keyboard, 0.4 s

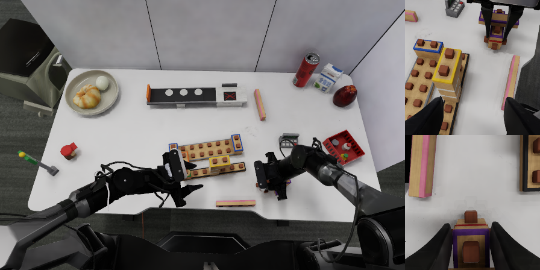R 189 796 199, -29 96 -4, -15 0 99, 31. L -29 678 185, 73 64 24, 31 0 -95, 51. Camera 859, -1 91 42, 100 1 0

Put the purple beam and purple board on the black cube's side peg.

R> a1 f1 s1 x31
